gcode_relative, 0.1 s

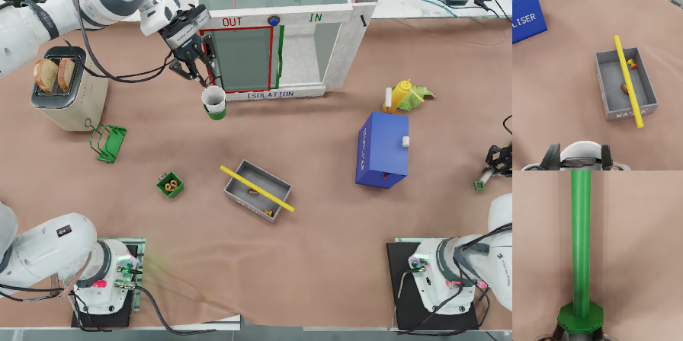R 294 -770 17, -21 21 -96, -72 -70 0, 18. L 460 172 343, -37 -44 -82, -76 65 0, 32. Camera -50 34 1037, 33 1 -94, -1 -100 -1

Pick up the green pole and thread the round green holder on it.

T1 G91 G1 X2.1 Y-1.2 Z9.3 A0.0 B0.0 C0.7 S0.2
T2 G91 G1 X0.0 Y0.0 Z0.0 A0.0 B0.0 C0.0 S0.0
